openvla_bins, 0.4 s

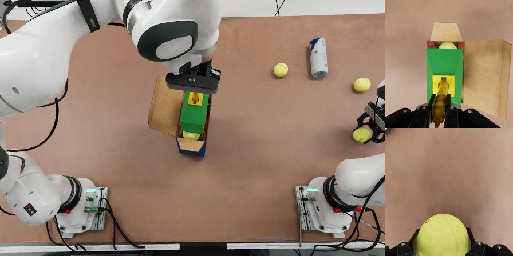R 777 39 1056, -25 59 77, -30 -80 52, 68. L 10 -122 691, 0 36 93, -99 -14 5, 19. Camera 1039, -1 -35 -94

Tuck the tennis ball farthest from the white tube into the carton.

128 128 127 128 128 127 81 128 132 139 128 128 128 0
